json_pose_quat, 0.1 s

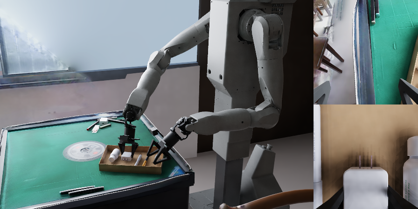R 638 11 21, 23 35 -91, 84 -55 0, 48. L 594 267 127, 78 4 -62, -4 -99 -12, 89. Base. Camera 1059 1548 882, -33 -88 -34, -93 35 0
{"right": {"position": [0.638, 0.011, 0.021], "rotation": [0.103, -0.860, -0.463, -0.186], "gripper": 0.048}, "left": {"position": [0.594, 0.267, 0.127], "rotation": [0.044, -0.899, 0.045, -0.433], "gripper": 0.089}, "base": [0.000, 0.000, 0.000]}

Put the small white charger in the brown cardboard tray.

{"right": {"rotation": [0.102, -0.861, -0.462, -0.186], "gripper": 0.062}, "left": {"rotation": [0.044, -0.899, 0.046, -0.434]}}
